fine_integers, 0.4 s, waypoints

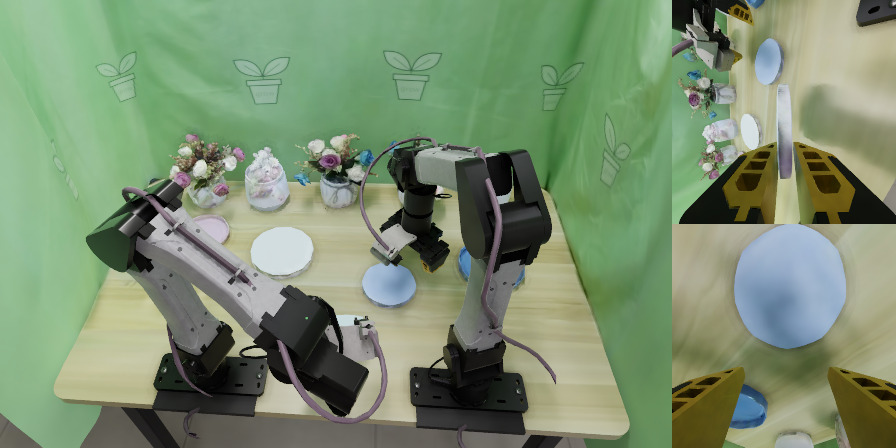R 263 -137 59, -2 0 -100, 70 72 -1, 81. L 33 19 120, 68 -18 -71, -73 -15 -67, 12. Camera -392 -39 823, 69 6 -72, 7 -100 -2
26289,-13731,5949,-11744,-28960,145,8059,3295,1941,12027,-19185,17761,-9543,1231

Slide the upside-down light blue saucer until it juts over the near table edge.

25895,-12984,1639,-11725,-28982,156,7992,10662,6265,13839,-24320,17469,-7365,0
